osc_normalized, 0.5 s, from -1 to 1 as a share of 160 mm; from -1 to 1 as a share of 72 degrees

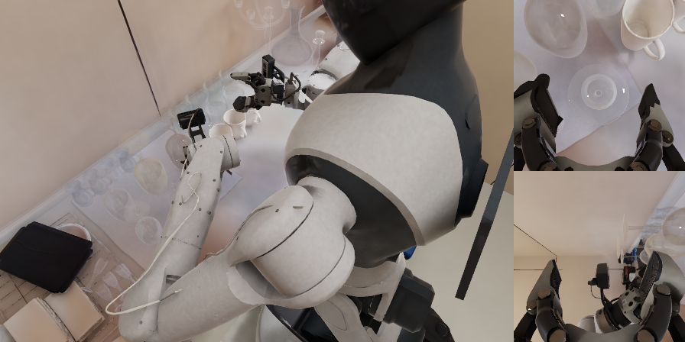R 424 -108 289, 85 52 0, 0 0 -100, 92. L 420 37 152, 61 -36 -71, -50 -86 1, 89. Camera -59 395 815, 38 -48 -79, -79 -62 0

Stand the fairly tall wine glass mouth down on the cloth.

[0.000, 0.000, 0.000, 0.000, 0.000, 0.000, -0.52, -0.175, 0.105, 0.462, -0.001, 0.000, -0.001, -0.49]
